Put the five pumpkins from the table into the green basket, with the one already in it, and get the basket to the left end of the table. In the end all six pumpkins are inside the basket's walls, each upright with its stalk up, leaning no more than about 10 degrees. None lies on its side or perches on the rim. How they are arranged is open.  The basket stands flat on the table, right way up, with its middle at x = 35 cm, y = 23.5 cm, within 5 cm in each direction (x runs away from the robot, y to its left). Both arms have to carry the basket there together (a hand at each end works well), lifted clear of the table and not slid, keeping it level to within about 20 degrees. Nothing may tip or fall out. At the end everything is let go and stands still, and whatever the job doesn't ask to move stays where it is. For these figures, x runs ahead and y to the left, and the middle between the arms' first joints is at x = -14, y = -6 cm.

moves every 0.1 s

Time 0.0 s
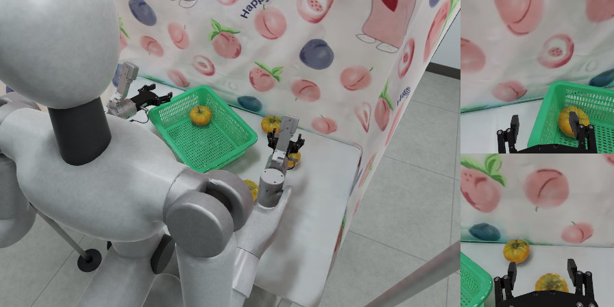C553 R546700415529528591595499470071e494688279 L446698461554526580583498444071e369689341

R492505489498497501471 L489500506498500502479
R484511477495494502471 L478500511495500504479
R476519461491490502481 L462497520493499506487
R470524452490488502495 L453496525492498507500
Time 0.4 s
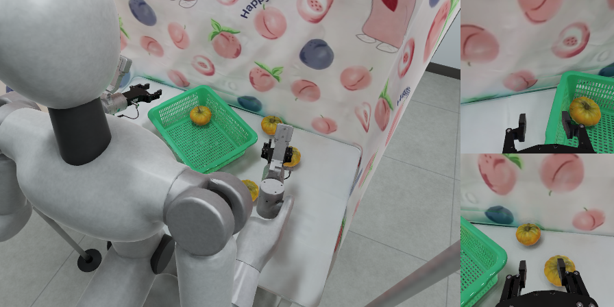C553 R537704405517535592598500482043e494682270 L435700466552538576583498444051e365688346

R468527447488487501500 L449495528492498508500
R466528446488487501500 L451496527492499508500
R466526447489488500500 L460496523494499506500
R466527448488488500500 L469497518495499504500
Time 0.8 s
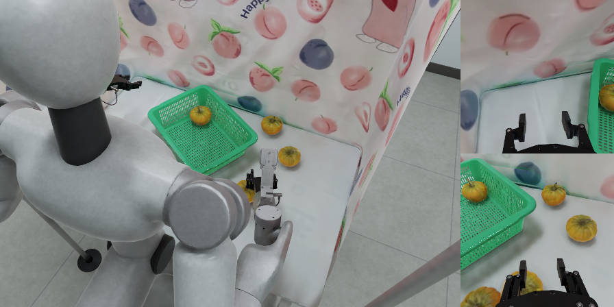C553 R523714384500549587600500500043e494668253 L418699475547551572584499445051e358685356

R473522458490490500500 L484499509497499502500
R480516468493492500500 L494498504
R491508483496496499500
R499503493
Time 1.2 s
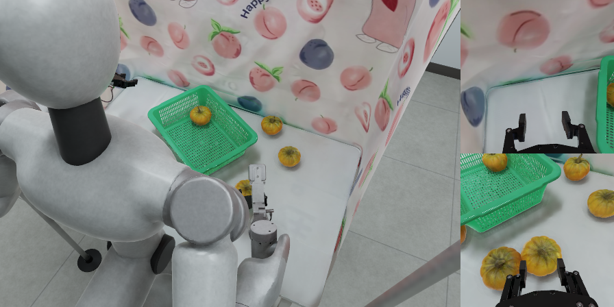C553 R516719374492556582600500510043e495659247 L415699477546552572584500446051e356684358

R502499499
R502500499
R502500500
R502500500
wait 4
R499508510497496500500
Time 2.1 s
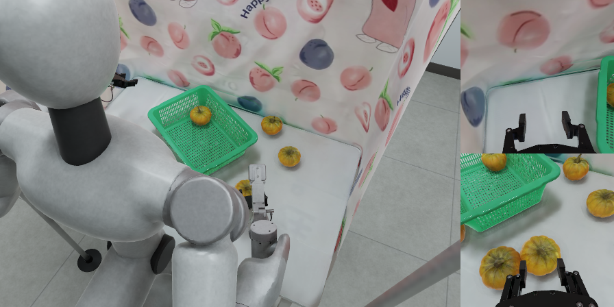C553 R516720374492558581599500510043e496660248 L415699477546552572584500446051e356684358

R499516521495493500500
R498516527495491499500
R499515526495491499500
R499513517498495500500
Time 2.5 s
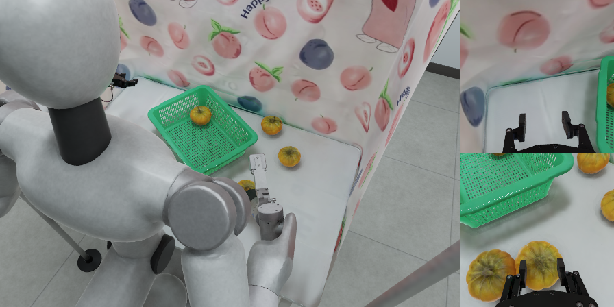C553 R517727382485564576598500520043e507669255 L415699477546552572584500446051e356684358

R499511510
R496508503
R496503502
R496503500
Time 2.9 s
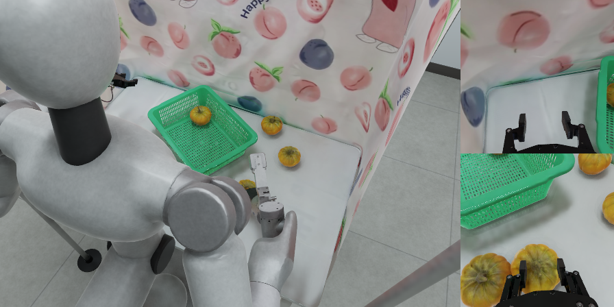C553 R517728384484563576598499521043e508671257 L415699477546552572584500446051e356684358

R496503500
R496503499
R496502499
R497502499
R498502499
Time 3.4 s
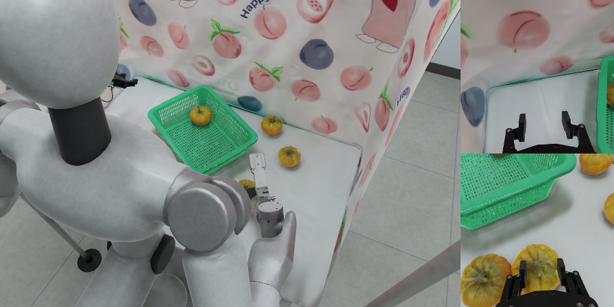C553 R516729384484563576598500521043e508671257 L415699477546552572584500446051e356684358

hold
hold
hold
R500501500499499500460
R500501500499499500460
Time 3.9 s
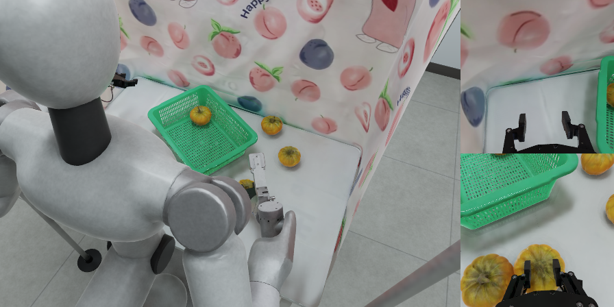C553 R516729384483563575598500521021e508671257 L415699477546552572584500446051e356684358

R501501499499500500470
R502500499500500499489
R501500500500500499494
R501500500500500500494
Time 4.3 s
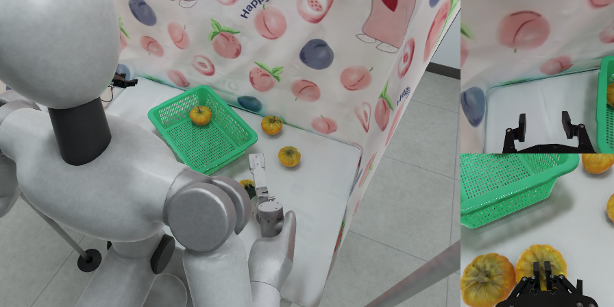C553 R516729384483564575598500522007e508671258 L415699477546552572584500446051e356684358

R501500500500500500494
R502491504
R503483509501501501495
R505466518503502502495
R507453525505502503495
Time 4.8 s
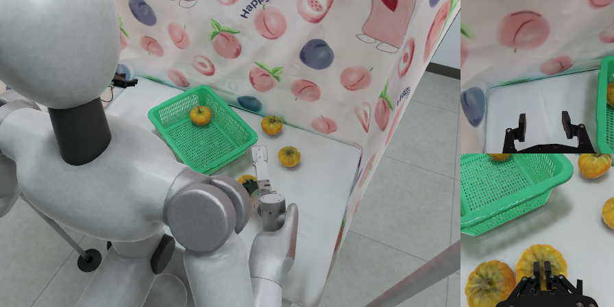C553 R517722387483564575598503520007e510673260 L415699477546552572584500446051e356684358

R505443535506500502495
R503439540505500502495
R493444550505498501495
R483453557505497500495
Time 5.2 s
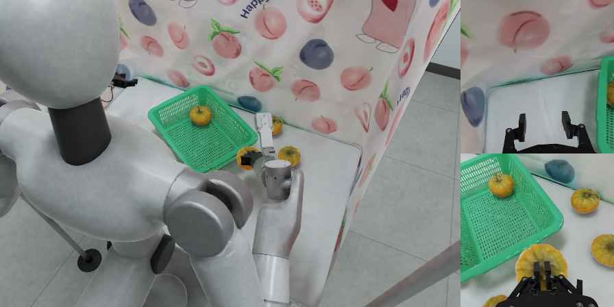C553 R516704402481562576598506519006e516682275 L415699477546552572584500446051e356684358

R471470561504496500495
R465482562504496500495
R459495560503496500495
R458501558502496500495
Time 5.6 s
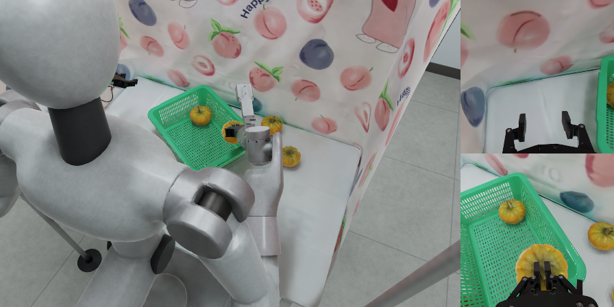C553 R503702425479561576597504523006e517690300 L415699477546552572584500446051e356684358

R457504556500496501495
R458504555500496501495
R466498545501497500495
R474493536
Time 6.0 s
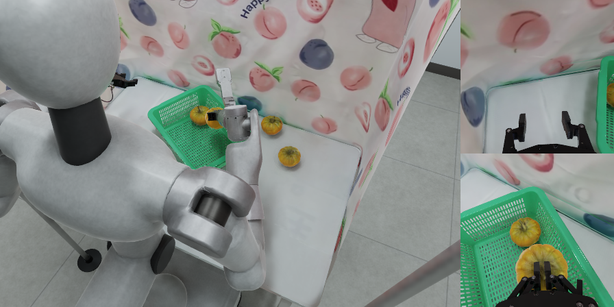C553 R490705444477562575596505526006e512691319 L415699477546552572584500446051e356684358

R485493520e500496520
R492494508e505497508
R499496502
R498496502
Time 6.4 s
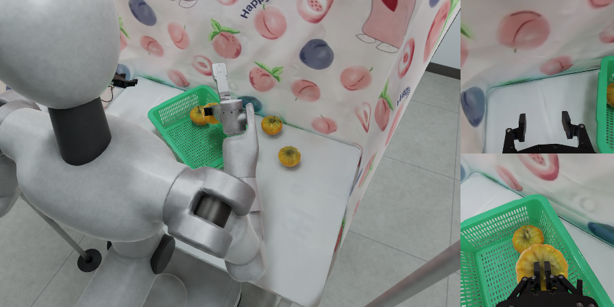C553 R488704447476562575596505527006e512691323 L415699477546552572584500446051e356684358

R497496502
R497496501
R498497501
R498498501
R499498500
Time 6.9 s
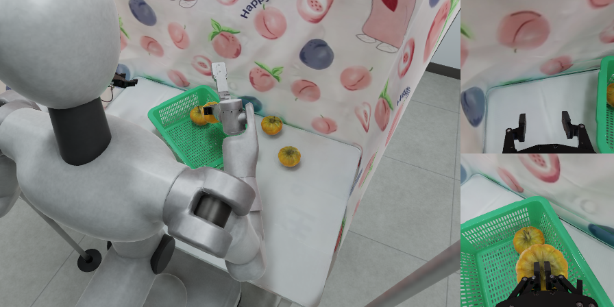C553 R487704447476561575596505527006e512691323 L415699477546552572584500446051e356684358

hold
hold
hold
hold
R500514501498499500495
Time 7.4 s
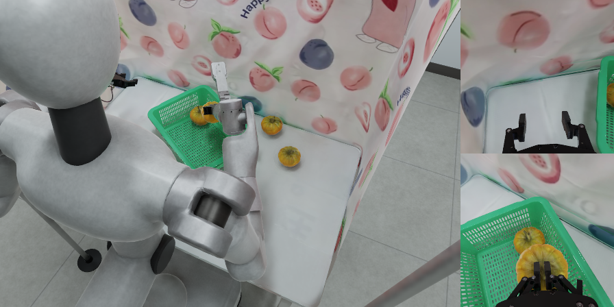C553 R487704447476561575596505527006e512691323 L415699477546552572584500446051e356684358

R500528502497499499495
R501543501496499498495
R501548501496499498495
R502542499495500498495
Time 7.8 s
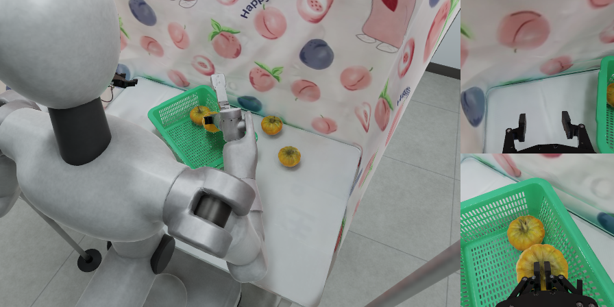C553 R487719448476565572596504529006e512691323 L415699477546552572584500446051e356684358

R501531499497500499495
R500520500
R500516498498500499495e505499500
R500509498e505498501
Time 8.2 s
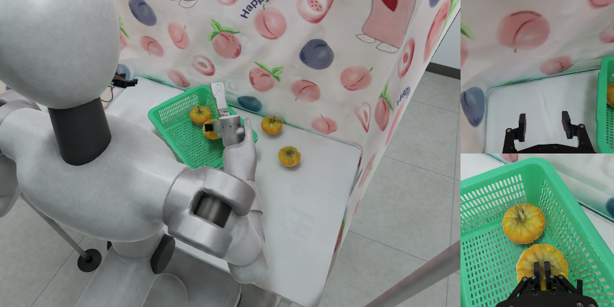C553 R487726448476567571596504529006e513691322 L415699477546552572584500446051e356684358

R502503500
R501501500
R501502500
R501502500
hold
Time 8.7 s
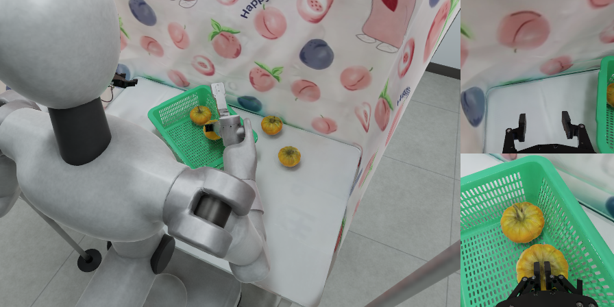C553 R487727448476567570596504529006e513690323 L415699477546552572584500446051e356684358

hold
hold
R500497500500500500537
R500494500500500500537
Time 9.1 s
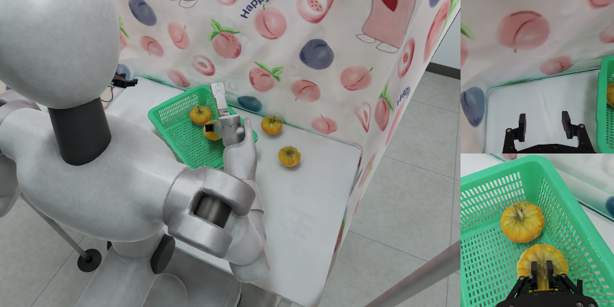C553 R487727448476567570596504529022e513690323 L415699477546552572584500446051e356684358

R500489500500500500529
R501485501501500500510
R501480501
R502477501
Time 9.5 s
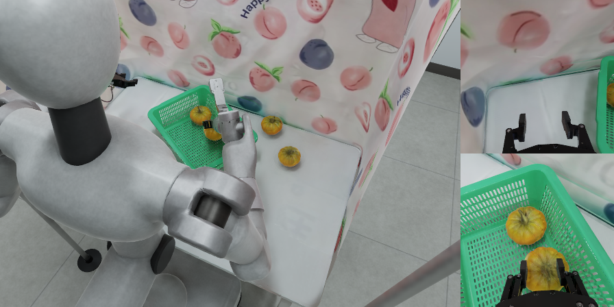C553 R486721448476567570596503529041e514690323 L415699477546552572584500446051e356684358

R518477494500505502500
R532479486500509502500
R547485475500513503500
R553487470501515504500
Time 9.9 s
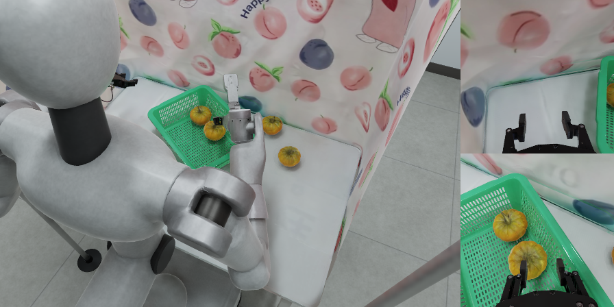C553 R500713442483566573598506517041e514691316 L415699477546552572584500446051e356684358

R558493466503516504500
R556498465504514504500e504499453
R557505464504512503500e510494452
R560508464504511500500
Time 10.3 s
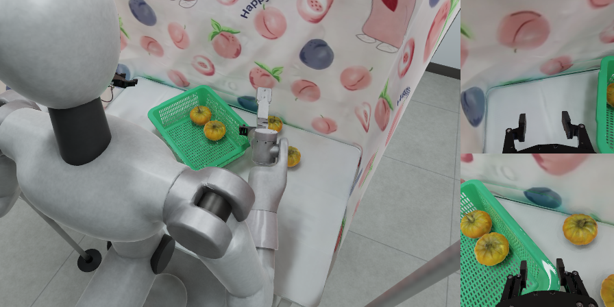C553 R522711429494560580599511499041e516690300 L415698477546552572584500446051e356684358

R558512463503508499500
R556513463501505499500
R557515465499503497500
R557516466498501496500
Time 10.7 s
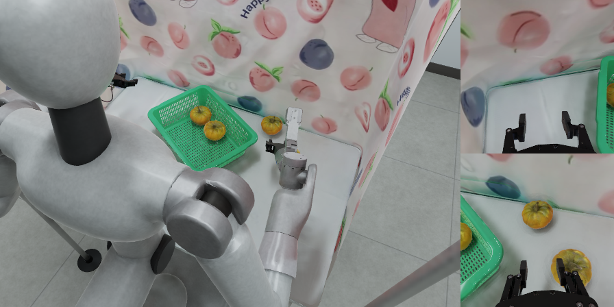C553 R543716416499558581599509494041e521685286 L415698477546552572584500446051e356684358

R546513473496499496500
R536510479496499496500
R520503490499499497500
R509501495
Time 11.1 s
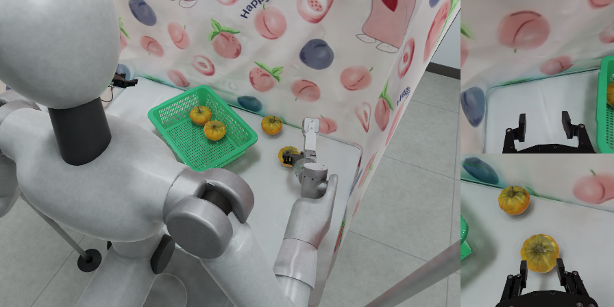C553 R554719410500561579600504496041e527680281 L415698477546552572584500446051e356684358

R503499498
R503499499
R503498499
R503498499
R502499499
hold
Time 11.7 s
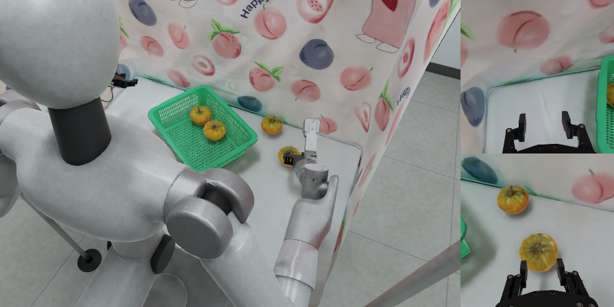C553 R555719409501561579600504496041e527681281 L415698477546552572584500446051e356684358

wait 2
R496510506501501500500
R492520512502502500500
R491522520496497500500
R495516526491491499500
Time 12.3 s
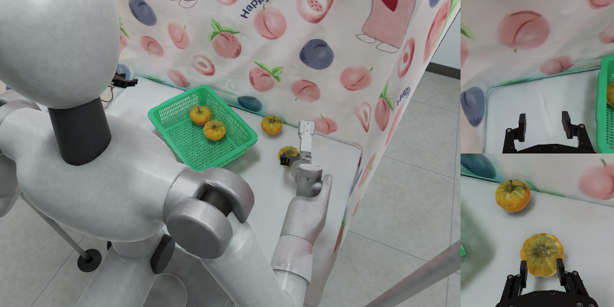C553 R553726414499564577600504498041e527682286 L415698477546552572584500446051e356684358

R504503524492490497500
R507500516494493497500
R505505508496496498500
R502509505497497499500
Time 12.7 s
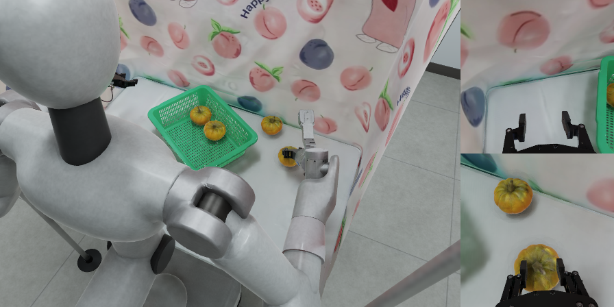C553 R555727419495569572600501506041e535680294 L415698477546552572584500446051e356684358

R499507502
R499503501
R498502500
R497503500
R497503500
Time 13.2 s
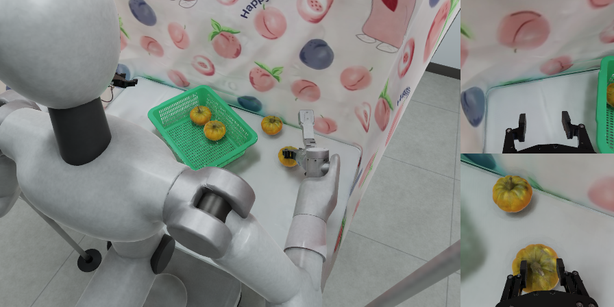C553 R555728420495570571600500507041e536680295 L415698477546552572584500446051e356684358

R497502500
R498501500
R499501500
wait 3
R500501500500500500460
